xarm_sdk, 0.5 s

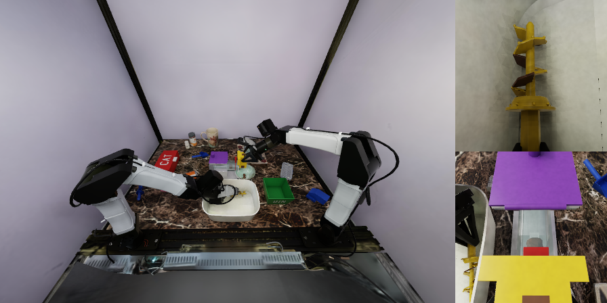R 320 -74 180, 3 76 -65, 100 -4 -1, 42. L 195 26 37, 37 -53 -76, -90 -1 -43, 14. Camera -170 14 643, 76 -1 -65, -1 -100 0
right.set_servo_cartesian([320.0, -74.0, 179.5, -179.6, -49.3, 87.3])
right.set_gripper_position(383)
left.set_servo_cartesian([195.3, 26.3, 36.6, -150.4, -29.1, -104.6])
left.set_gripper_position(123)

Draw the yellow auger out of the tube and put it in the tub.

right.set_servo_cartesian([322.8, -73.3, 175.4, -179.3, -49.4, 87.0])
right.set_gripper_position(284)
left.set_servo_cartesian([193.2, 20.3, 37.2, -150.9, -30.2, -104.9])
left.set_gripper_position(273)
